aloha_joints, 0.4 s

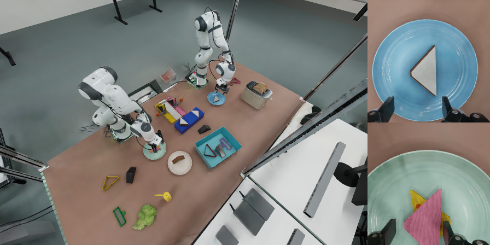R joints 23 4 -3 -165 0 170 -48, 324 -407 21, 0 0 -100, 93 -36 0, 65. L joints 14 -12 -25 -162 -8 144 60, 322 473 92, -13 4 -99, -89 -44 10, 65. Camera 871 -572 1204, -40 38 -83, 68 73 0
[0.243, -0.208, -0.441, -2.834, -0.134, 2.516, 1.047, 0.77, 0.396, 0.067, -0.048, -2.884, -0.001, 2.962, -0.845, 0.77]

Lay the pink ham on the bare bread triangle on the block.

[0.243, -0.208, -0.441, -2.834, -0.134, 2.516, 1.047, 0.77, 0.396, 0.067, -0.048, -2.883, 0.002, 2.963, -0.847, 0.60]
